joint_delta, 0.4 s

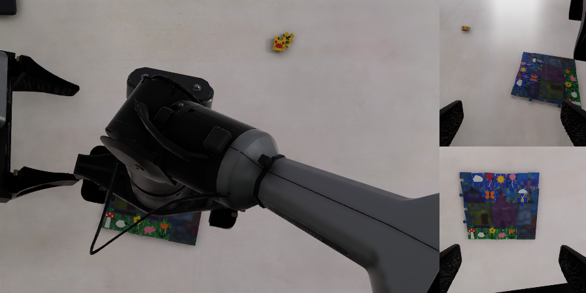R joints 56 110 -79 0 63 67, 203 5 86, 0 0 -100, -20 -98 0, 99. L joints 2 115 -43 99 -65 -24, 286 115 51, 4 -87 -48, -100 -6 1, 99. Camera 19 -10 831, 31 -6 -95, -1 -100 6

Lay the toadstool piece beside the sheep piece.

R500501505497495498501 L500499500500494500501
